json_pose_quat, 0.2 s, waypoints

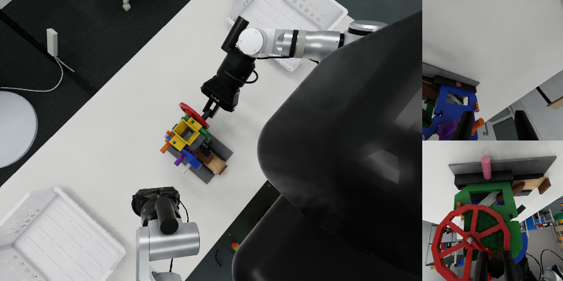R 334 -90 179, -4 78 -63, -100 -2 4, 19. L 287 200 197, 47 -10 -87, 66 69 28, 49. Camera 170 86 932, 13 -14 -98, -75 -66 0
{"right": {"position": [0.334, -0.090, 0.179], "rotation": [0.288, -0.638, 0.638, 0.322], "gripper": 0.019}, "left": {"position": [0.287, 0.200, 0.197], "rotation": [0.245, 0.388, 0.887, 0.052], "gripper": 0.049}}

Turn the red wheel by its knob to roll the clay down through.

{"right": {"position": [0.329, -0.090, 0.173], "rotation": [0.287, -0.637, 0.639, 0.321], "gripper": 0.000}, "left": {"gripper": 0.050}}
